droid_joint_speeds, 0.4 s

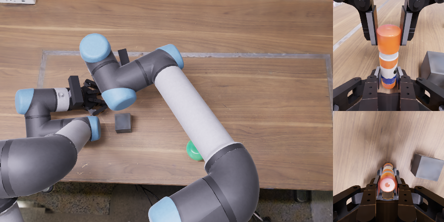R joints -151 -49 69 -110 -90 103, 584 233 118, 0 0 -100, -96 -29 0, 25. L joints -173 -49 114 -170 -149 72, 581 244 40, 24 -83 -50, -96 -28 0, 25. Camera 158 49 1246, 30 0 -95, 2 -100 0

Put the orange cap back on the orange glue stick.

[0.00, 0.00, 0.01, -0.01, 0.00, 0.00, 1.00, 0.00, 0.00, 0.00, 0.00, 0.00, 0.00, 1.00]
